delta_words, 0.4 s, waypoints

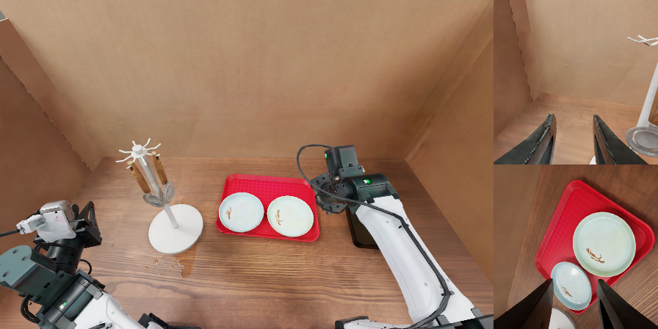R 212 538 394, -4 83 56, 40 53 -75, 38. L -399 449 284, -22 4 98, 98 0 22, 33. Camera 808, -1 72 69, 100 1 0

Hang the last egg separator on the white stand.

R right 94 down 53 near 7 tipnear 11 cw 27 tipleft 5 open 6 L right 0 tipaway 0 open 1
